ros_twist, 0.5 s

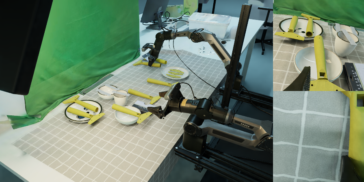R 553 -282 19, 30 5 -95, 17 -99 1, 26. L 181 293 150, 97 -1 -22, 3 -98 17, 99. Camera -250 1087 746, 48 -71 -52, -83 -56 0

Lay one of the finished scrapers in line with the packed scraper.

right_twist: {linear: {x: 0.000, y: 0.000, z: 0.000}, angular: {x: 0.00, y: 0.00, z: 0.00}}
right_gripper: {position: 0.014}
left_twist: {linear: {x: 0.031, y: -0.047, z: 0.071}, angular: {x: -0.15, y: 0.30, z: -0.19}}
left_gripper: {position: 0.099}
